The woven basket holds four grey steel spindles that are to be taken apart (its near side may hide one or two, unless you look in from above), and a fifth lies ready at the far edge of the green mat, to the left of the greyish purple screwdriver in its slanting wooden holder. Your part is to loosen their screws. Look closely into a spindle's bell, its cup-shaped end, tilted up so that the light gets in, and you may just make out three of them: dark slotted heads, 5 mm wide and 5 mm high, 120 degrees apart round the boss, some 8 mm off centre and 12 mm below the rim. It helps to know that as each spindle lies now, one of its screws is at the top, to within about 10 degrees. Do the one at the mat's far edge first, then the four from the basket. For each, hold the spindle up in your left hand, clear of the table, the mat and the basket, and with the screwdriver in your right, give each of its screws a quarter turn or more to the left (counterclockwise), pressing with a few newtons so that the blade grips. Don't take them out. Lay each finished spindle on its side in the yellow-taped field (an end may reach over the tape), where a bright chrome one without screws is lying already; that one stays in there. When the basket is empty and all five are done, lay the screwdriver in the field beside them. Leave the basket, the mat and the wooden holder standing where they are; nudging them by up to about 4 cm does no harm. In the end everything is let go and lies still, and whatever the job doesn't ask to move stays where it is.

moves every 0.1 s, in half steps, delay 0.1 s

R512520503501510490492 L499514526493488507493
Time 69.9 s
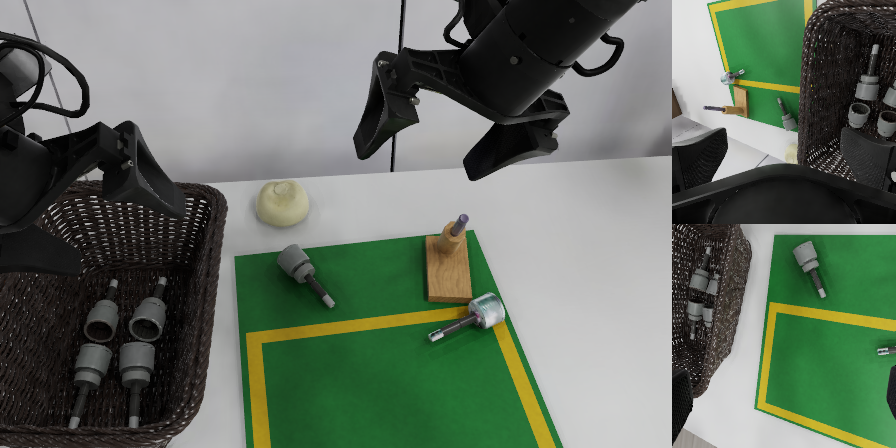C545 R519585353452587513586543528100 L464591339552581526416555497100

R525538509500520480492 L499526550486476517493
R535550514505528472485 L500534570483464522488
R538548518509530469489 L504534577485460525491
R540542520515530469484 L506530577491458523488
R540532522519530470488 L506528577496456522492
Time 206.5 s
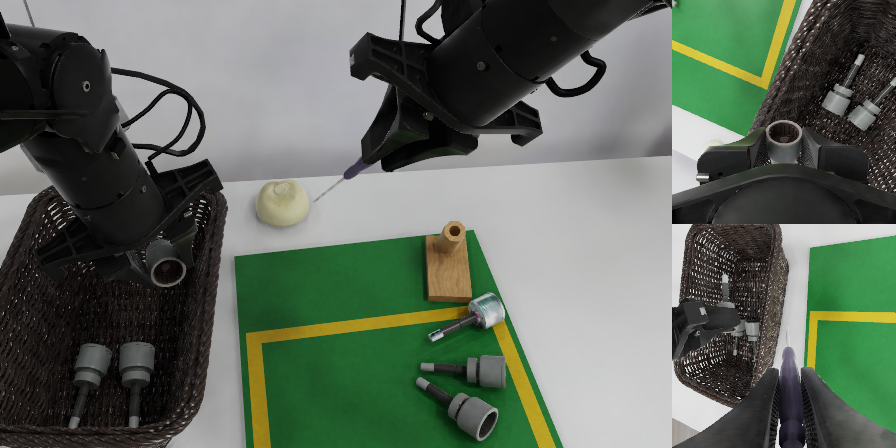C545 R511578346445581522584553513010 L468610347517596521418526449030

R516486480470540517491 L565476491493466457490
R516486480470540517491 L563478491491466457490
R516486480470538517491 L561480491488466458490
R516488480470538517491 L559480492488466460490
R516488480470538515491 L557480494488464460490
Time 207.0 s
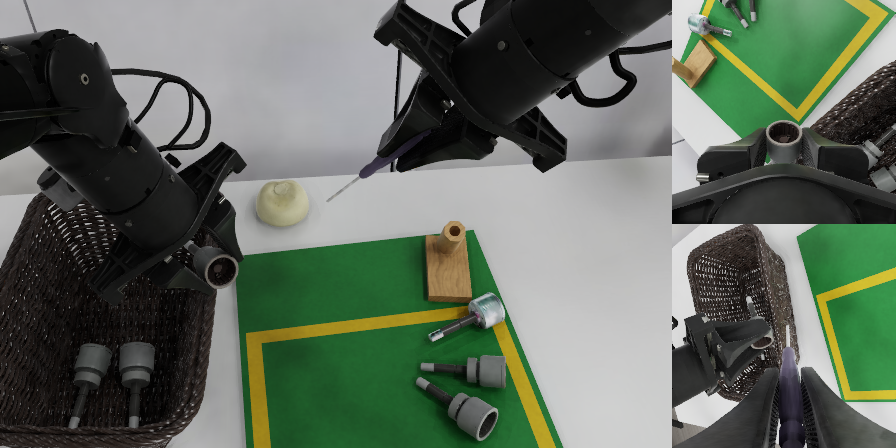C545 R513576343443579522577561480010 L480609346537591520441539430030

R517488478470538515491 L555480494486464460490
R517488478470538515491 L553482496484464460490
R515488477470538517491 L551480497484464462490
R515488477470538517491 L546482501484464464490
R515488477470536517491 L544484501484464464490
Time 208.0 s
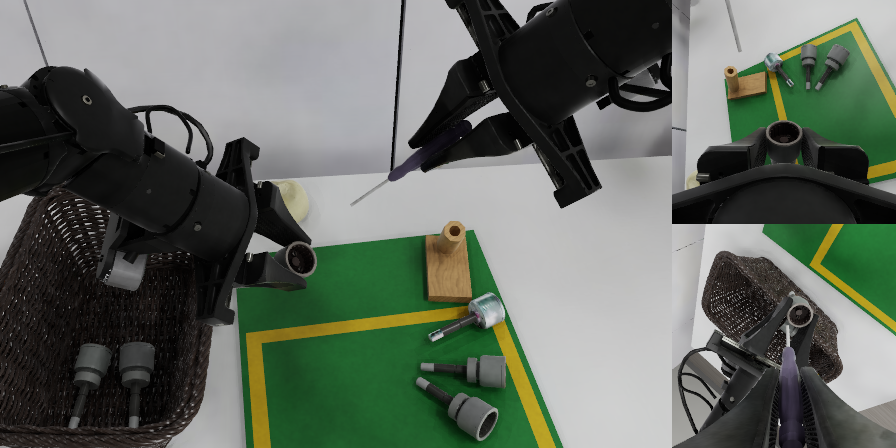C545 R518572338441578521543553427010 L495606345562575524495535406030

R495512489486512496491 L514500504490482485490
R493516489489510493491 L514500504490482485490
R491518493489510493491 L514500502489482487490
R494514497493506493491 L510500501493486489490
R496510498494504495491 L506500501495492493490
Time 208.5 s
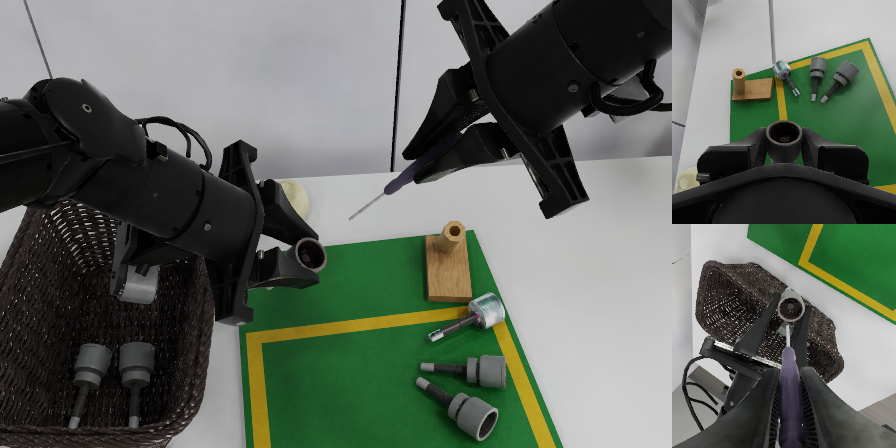C545 R516574337444581520539547421010 L497607346564572526506530405030

R498506498 L504500500498494496490
R498504498
hold
R500504498 L504498498
L502496498
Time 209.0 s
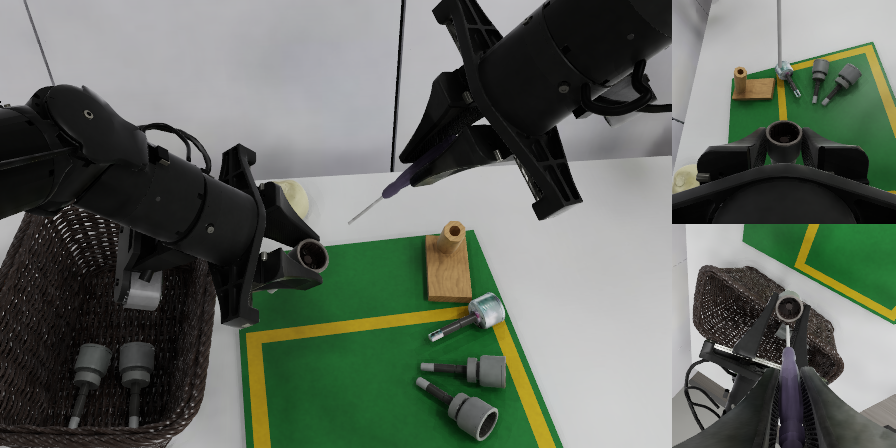C545 R516575337445581519539545420010 L497607346565571527508529405030

L502496498
L500496500
L500494500
L500494500
L500496500
L500496500
hold
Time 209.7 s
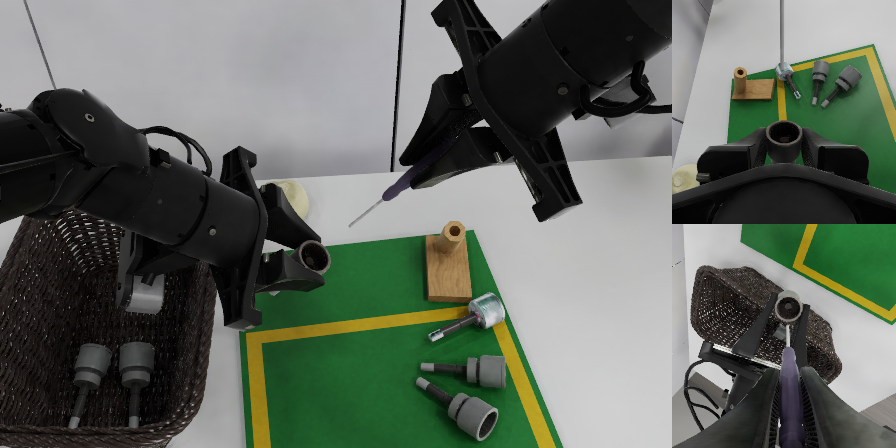C545 R516575337445582519540545420010 L498607346565571527509529405030

hold
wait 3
R490520497500502500491
R482536496500506500491
R478546496500508502491
R486532502502508502491
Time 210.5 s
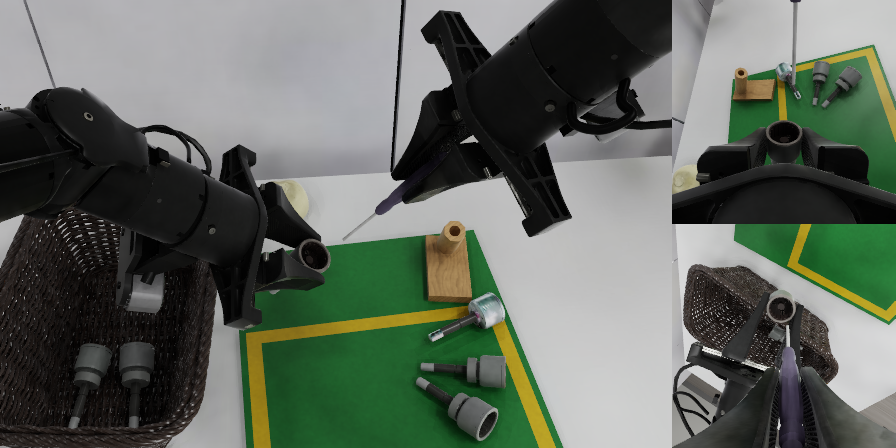C545 R514579335446582518539544419010 L498607346565571528509529405030

R487524509504506502491
R487520511
R485522510
R489520509
R491518509
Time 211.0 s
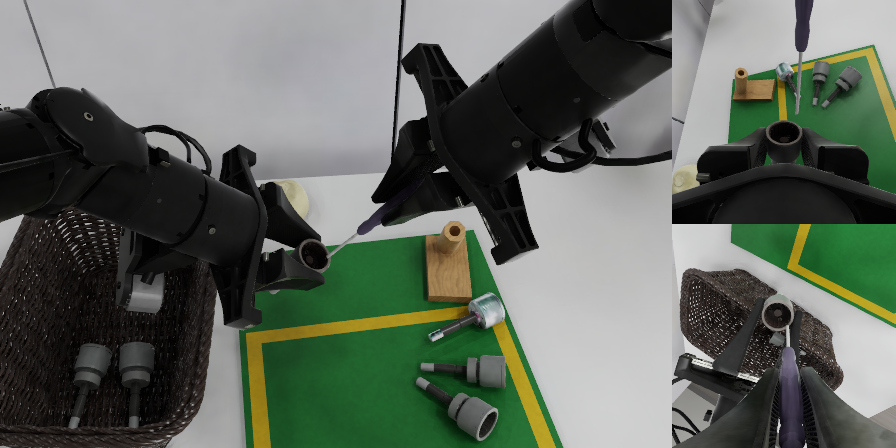C545 R511583336446582520538545419010 L498607346565571528509529405030

R491518511
R493518511
R495516511
R496514514
R497510510
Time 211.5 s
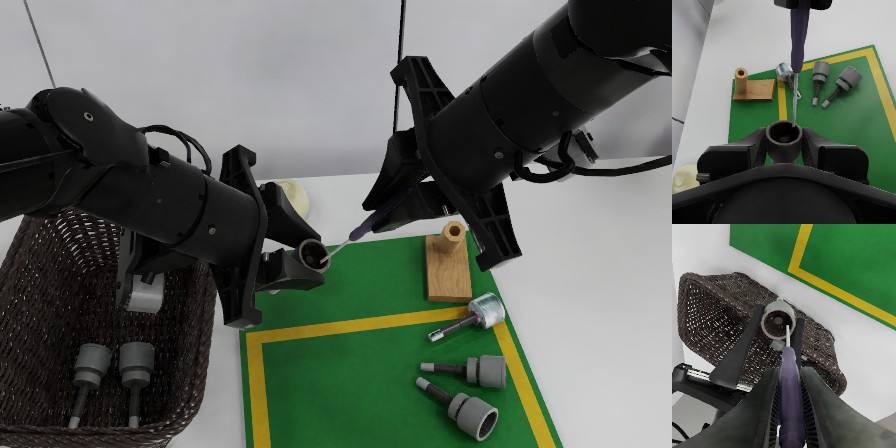C545 R510586337446582520537544418010 L498607346565571528509529405030

R499508508
R499504506
R499504506
R499504506
R499504506
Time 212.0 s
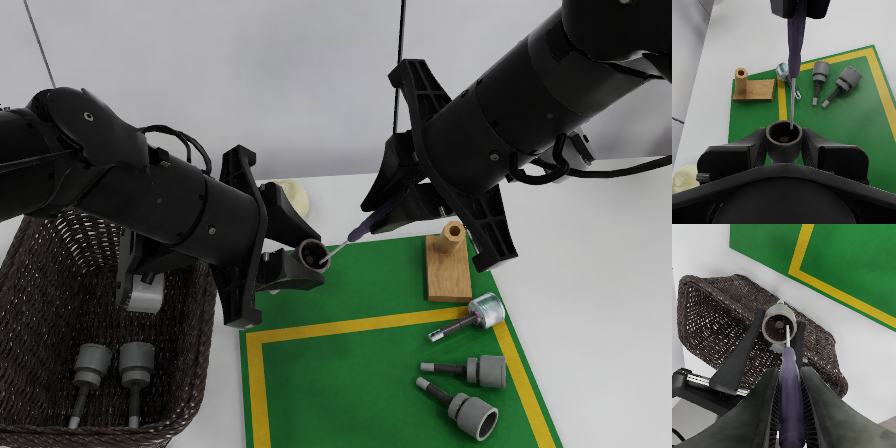C545 R510587338446582520537545419010 L498607346565571528509529405030

R500502504
hold
hold
hold
R498500500
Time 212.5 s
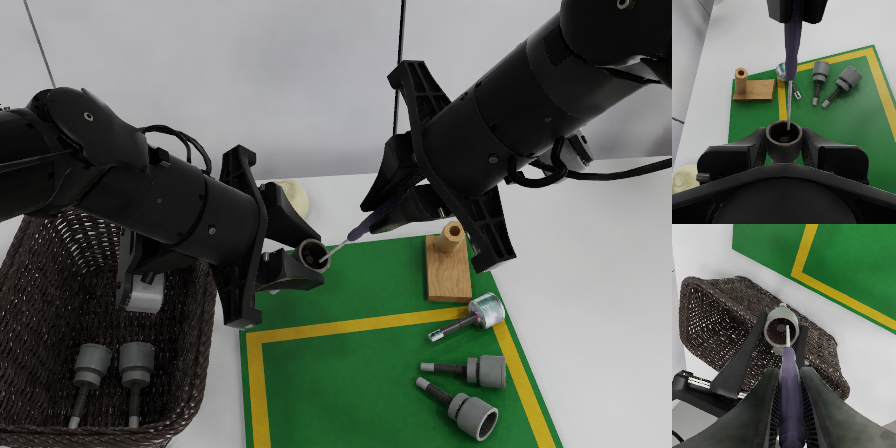C545 R510587339446582521537545419010 L498607346565571528509529405030

R496502500
R496506500
R498508500
R496508500
R494508501
R494506501
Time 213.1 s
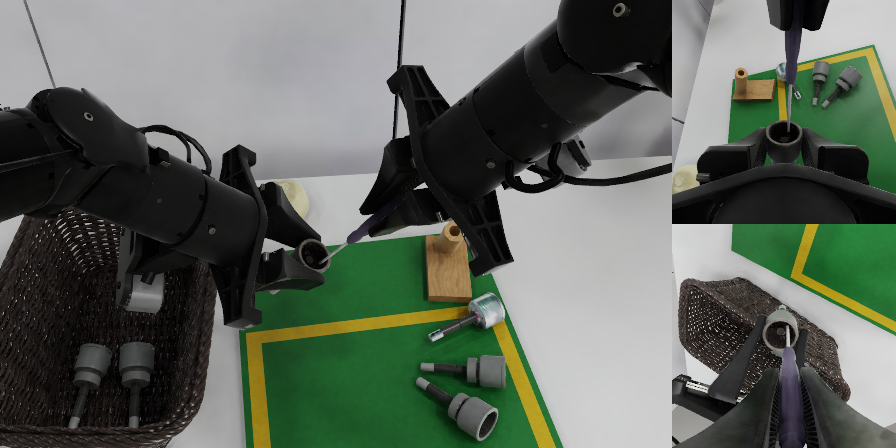C545 R510589339446582521537545419010 L498607346565571528509529405030

R494506499
R496504498
R496502498
R496500498
R496500498
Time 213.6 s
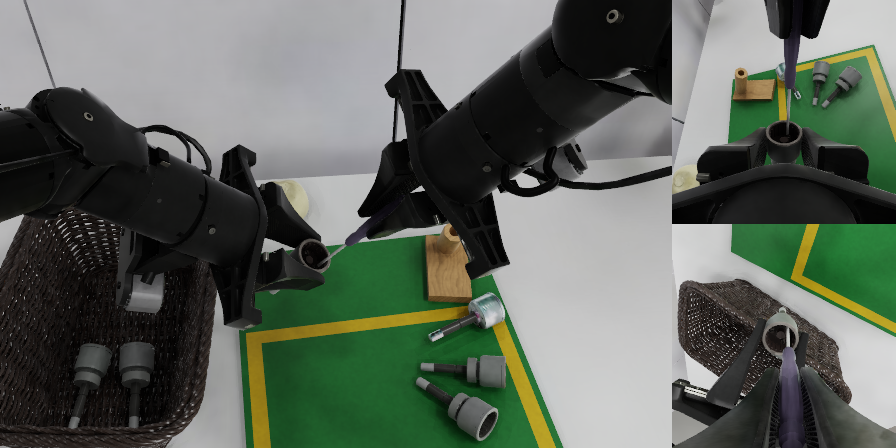C545 R509589339446582521537545419010 L497607346565571527509529405030

R496500498
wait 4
R496502500
R492506499500498500491
R492504499
R494504499
R496504498
R496502498 L502498500
R496502498
R496504498
R496502498
R496502498
R496502498
L504498498
L504498498
L504498498
L504498498
L504498498
L504498498
hold
hold
R498502500
R496504502
R494508501498498498491
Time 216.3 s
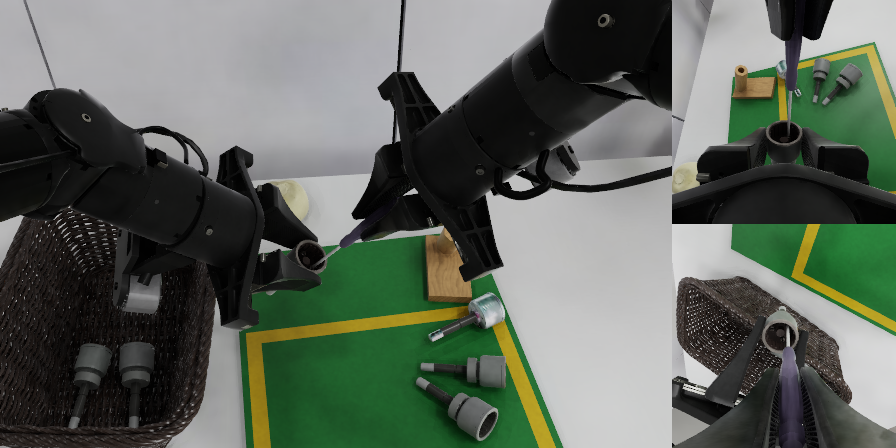C545 R508590339446582521537546419010 L497608346564572528509529405030

R494510503
R494508503 L502496500
R494508503 L504494498
R494506501 L504492498
R496504502 L506490499
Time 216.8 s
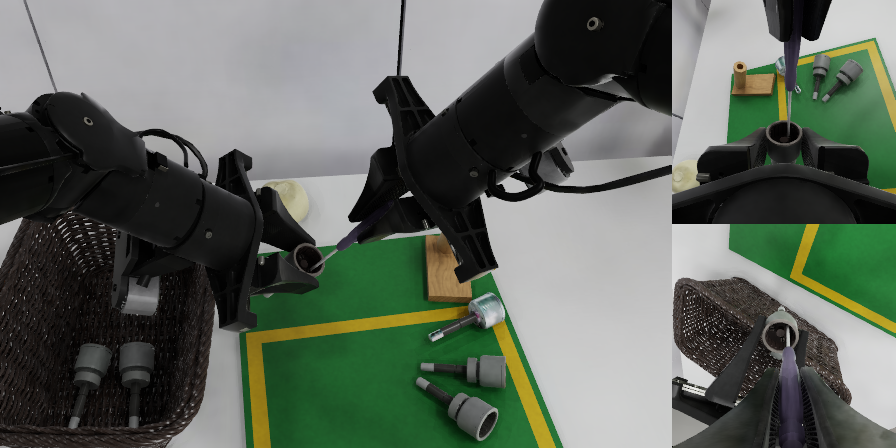C545 R508591339447582521538545419010 L496609346563572528509529405030

R496504502 L506490499
R496504502 L506488501
R496504502 L506488501
R496504502 L506488499
R498502502 L506488501
R498502502 L506488501
R498504502525460489491 L506488501
R498504500551420477491 L506488501
R498504500572388470491 L506488501
R500504498578378466491 L506488501
R500506498580374467491 L506488499
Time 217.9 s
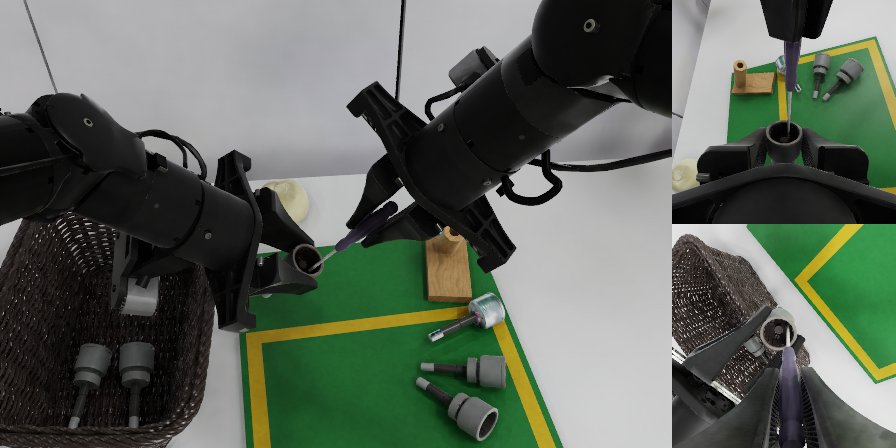C545 R508591340447582520579556476010 L496609346563572528509529405030

R502506498580374467491 L508488499
R504506500580374467491 L508488499
R504506500580376467491 L508488497
R504506500580376467491 L508488497
R504506500580376467491 L508488497
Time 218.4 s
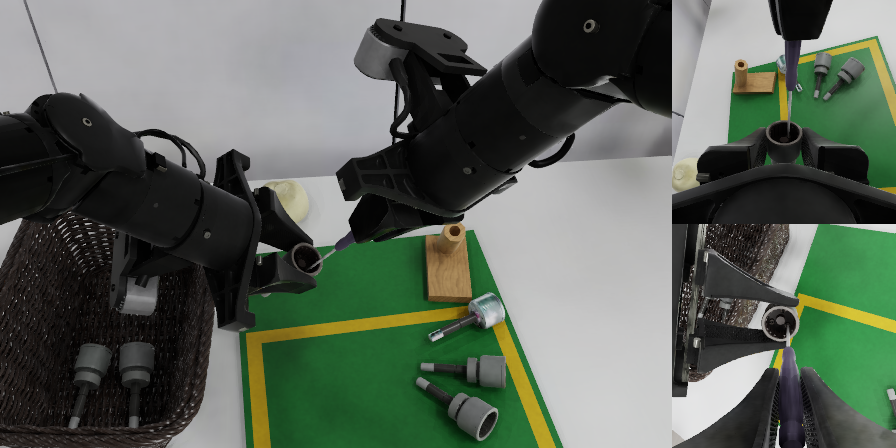C545 R508591340448583520571529564010 L496609347563572528509529405030

R504506502580376467491 L508488497
R504506502580376467491 L508488497
R502506502555416476491 L508488497
R502504500528456487491 L508488497
R502504500506488497491 L508490497
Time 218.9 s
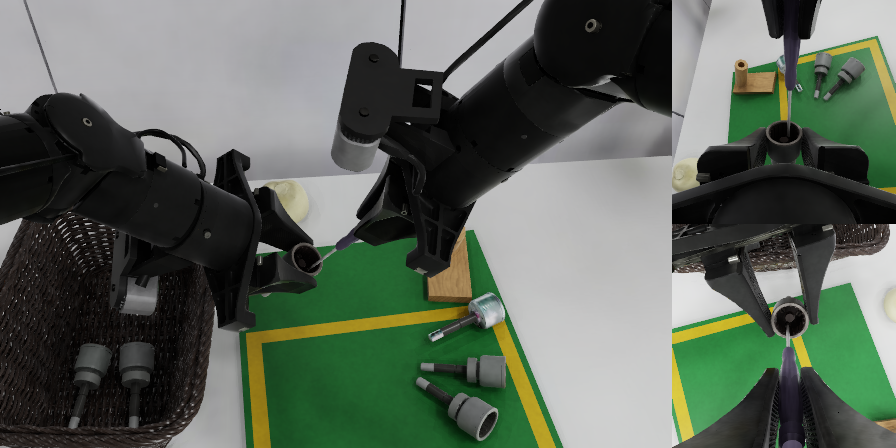C545 R508591341448583521510482598010 L496609347563572528509529405030

R502506500 L508488497
R502506500 L508488497
R502506500 L508490497
R502506500 L508490497
R502506500 L506490497
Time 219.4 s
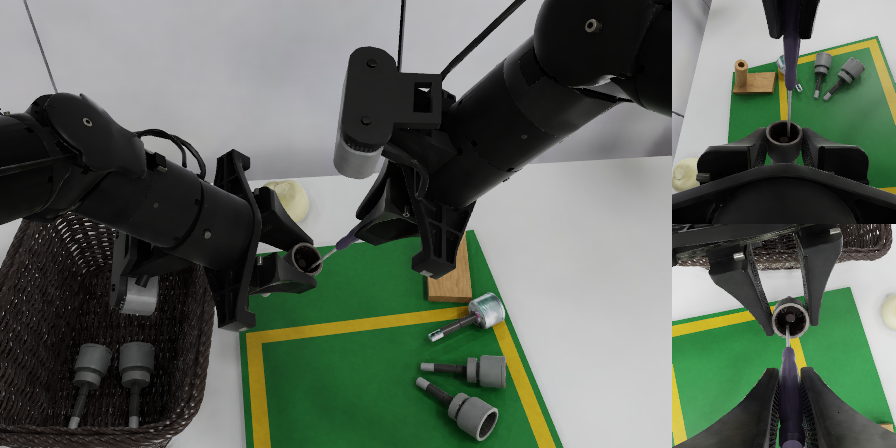C545 R508591341448583521509481598010 L496609347563572528509529405030

R515484494500500500491 L506490497
R526462487504500500491 L506492499
R528460485 L506490499
R526462487 L502494500
R521474492 L490506503
R518480498 L481516506
R518482500 L481516508
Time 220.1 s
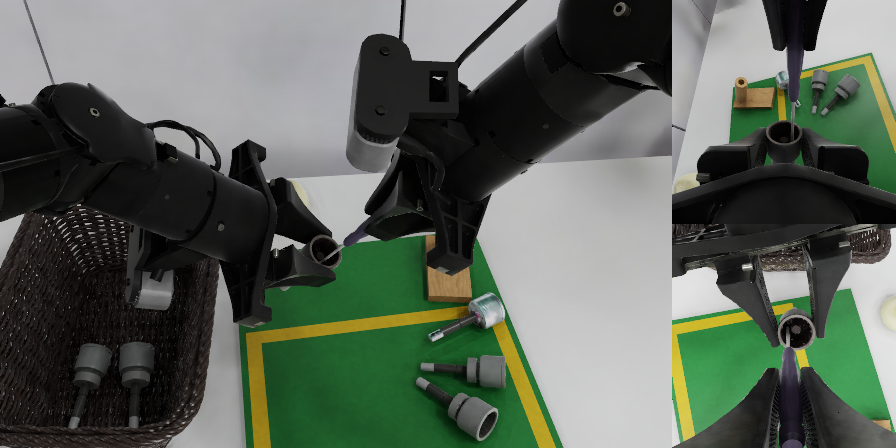C545 R510588339448583521508480598010 L500605345566570527508530405030

R518482500 L481516508
R516480504475544511491 L483514506
R513478507449584523491 L485514504
R509476511428614532491 L490514501
R508476515422624534491 L492512501
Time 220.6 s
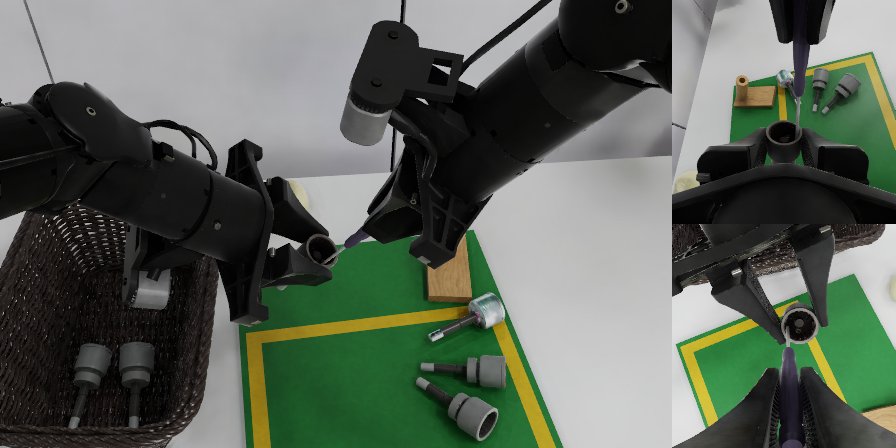C545 R510587338448583519540504591010 L499605346566570528509529405030

R506478515420626535491 L496510500
R506484515418628535491 L498506500
R505492513418628533491 L500506500
R505496513418628533491 L500504500
R503496510418628533491
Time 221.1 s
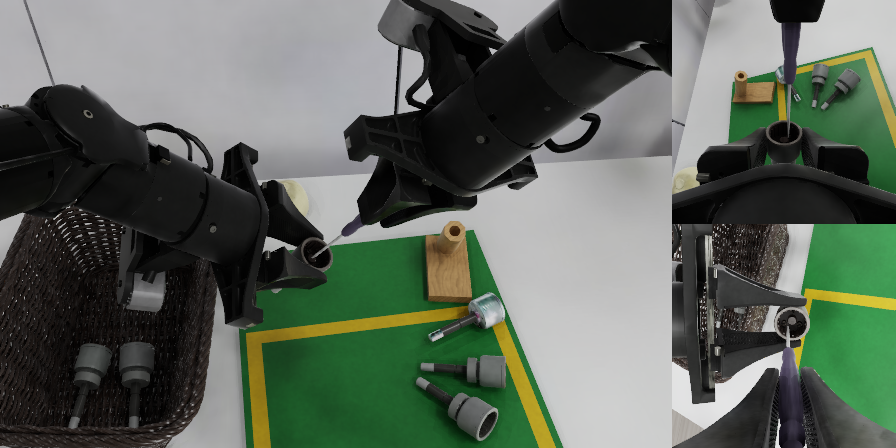C545 R509585338446582519584552512010 L498606346565571527508529405030

R505496513420626533491
R504494515420626533491
R504494517420626533491
R506492517447588522491
R506492515475548511491
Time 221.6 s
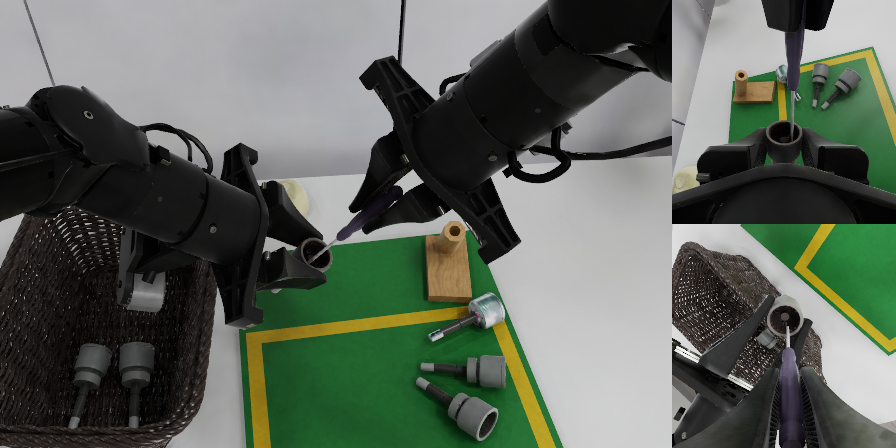C545 R508586338446582518544546423010 L498606346565571527508529405030

R506492515496518504491
R508492515502508502491
R508492517504506500491
R510492517504506500491
R508492515
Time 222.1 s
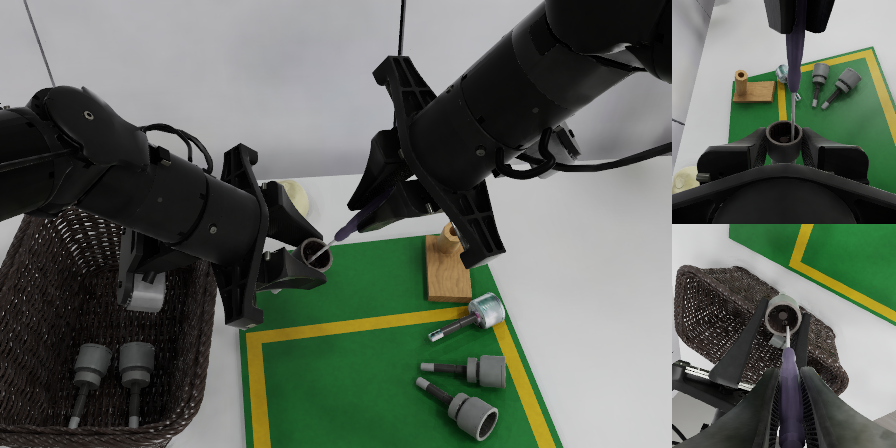C545 R508586338446582519538544419010 L498606346565571527508529405030

R507494511
R505496509
R506498505
R504498502
hold
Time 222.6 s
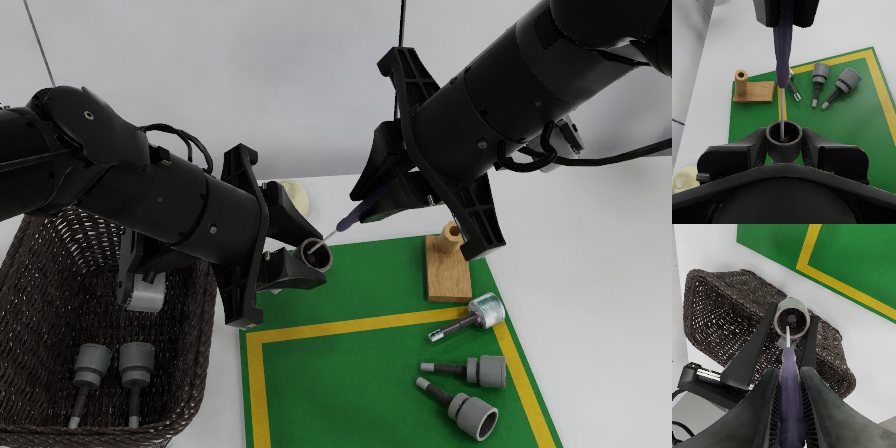C545 R508585339446581521537545419010 L498606346565571527508529405030

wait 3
R502502502
R501504506
R499504508
R497506508
R495508506
R493510505
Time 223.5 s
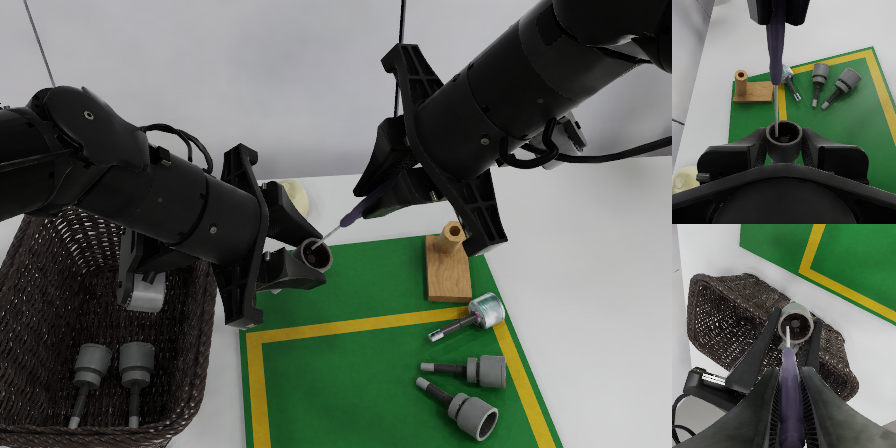C545 R509585340446581521536545419010 L498606346565571527508529405030

R494510503
R494510503
R494508501
R494506499
R496506500
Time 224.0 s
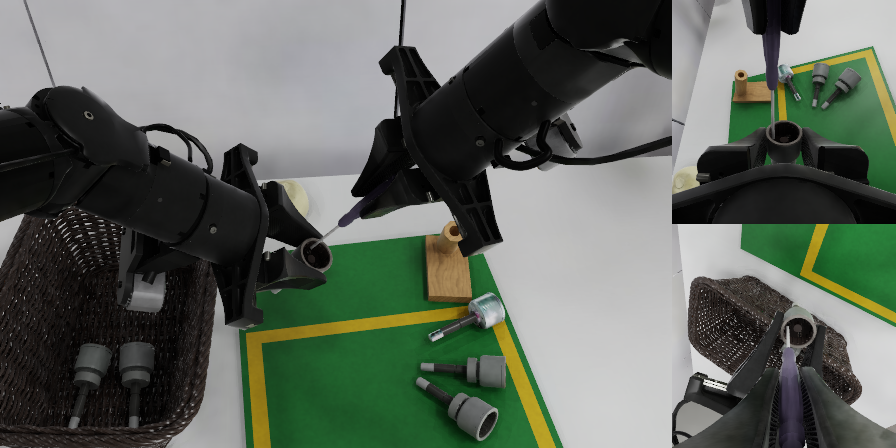C545 R508586341446582522536545419010 L498606346565571527508529405030

R496506500
R496504500
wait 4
R496502500
R494506499498498500491
R494506497
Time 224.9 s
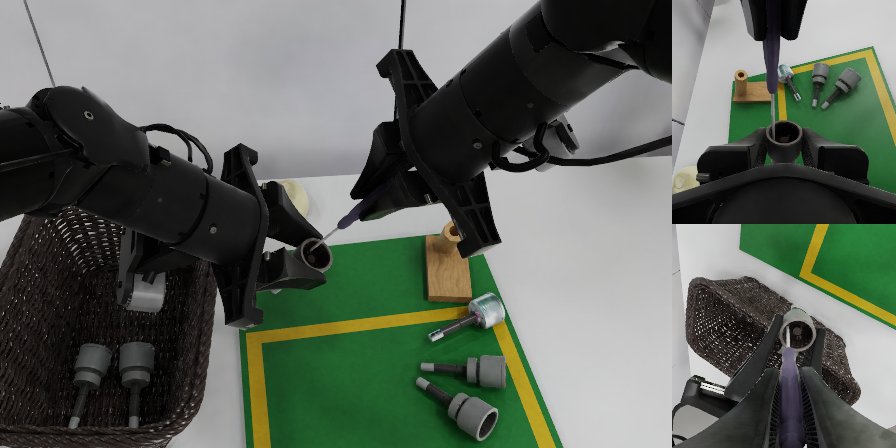C545 R508587342446582521537545419010 L498606346565571527508529405030

R494504497
R496502496
R496502496
R496502496
R496502496
R496502496
R496502496
R498502496
R498500498
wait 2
R498504500
R496506500
R494508501
R494510503498498498491
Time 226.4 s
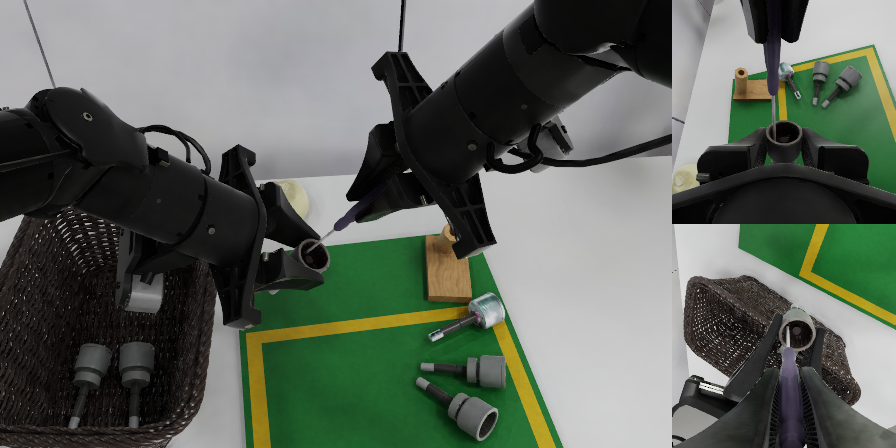C545 R507587342446582521537545419010 L497607346565571528509529405030

R492512503
R492514503 L504498498
R496512502 L506496497
R498510500 L508494497
R498508500 L508494497
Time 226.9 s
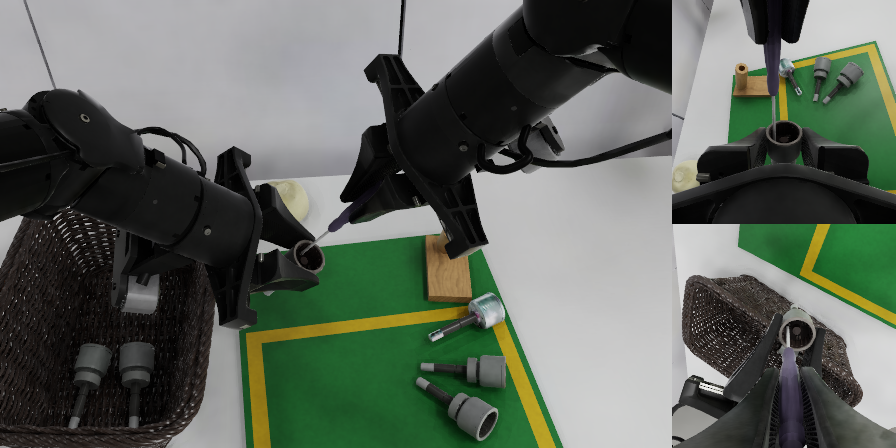C545 R506588342446582520540545420010 L496608346564572528510529405030

R498508500 L508494497
R498508500 L506494497
R498508500 L506494497
R498508500 L506494497
R498506500 L506494499
R498506498525460489491 L506494499
R500506498551420477491 L506494499
R500506496572388470491 L506494499
R500508496578378466491 L506494499
R502508496580374467491 L504496498
R502508496580374467491 L504496498
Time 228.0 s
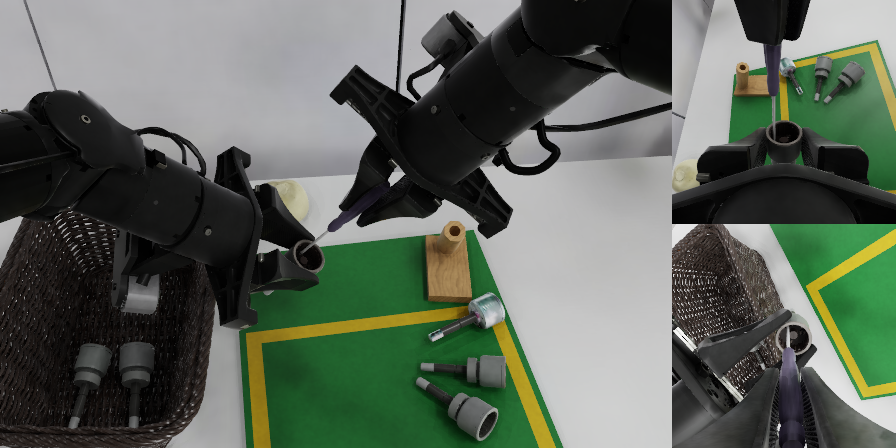C545 R507589342447583519582556486010 L497608346564572528509529405030

R504508498580376467491
R504508498580376467491
R504506500580376467491
R504506500582376467491
R504506500582376467491
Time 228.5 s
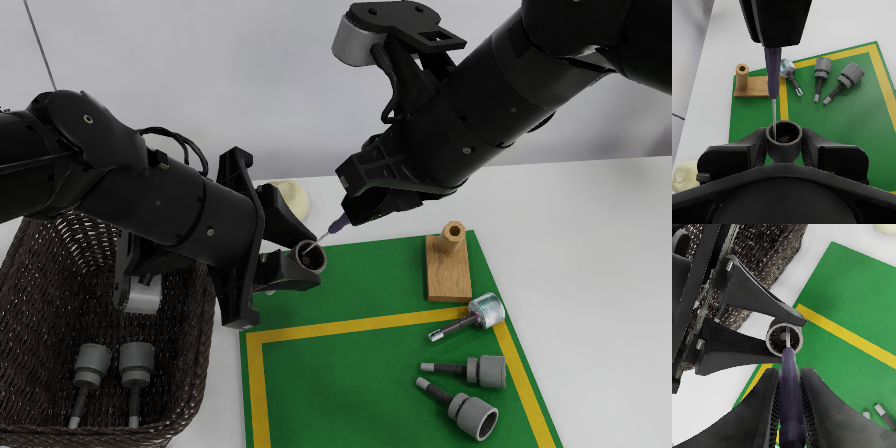C545 R507589343448583519559518579010 L497608346564572528509529405030

R502506502582376467491
R502506502555416478491
R502506502527458489491
R502506500506488497491
R502506500
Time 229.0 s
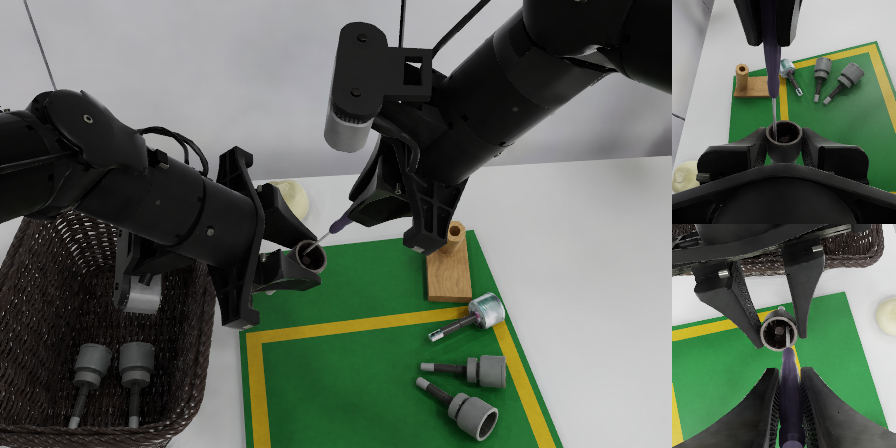C545 R507589343448583520508482598010 L497608346564572528509529405030

R502506500
R502506502
R502506500
R502506500
R504498496502502500491
R509490493504502502491
R511486491
R515482492
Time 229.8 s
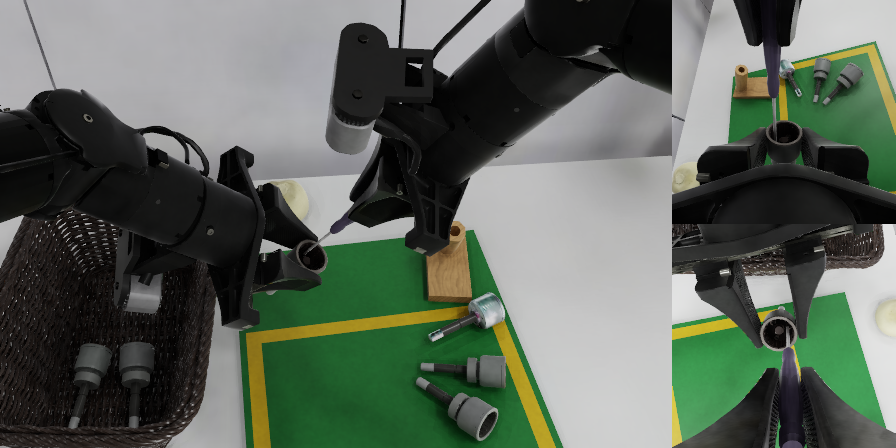C545 R507588343448583520508481598010 L497607346564571527508529405030

R515478492
R515478492 L496504502
R513480491 L494506501
R511484493 L494508503
R509484493 L492508503
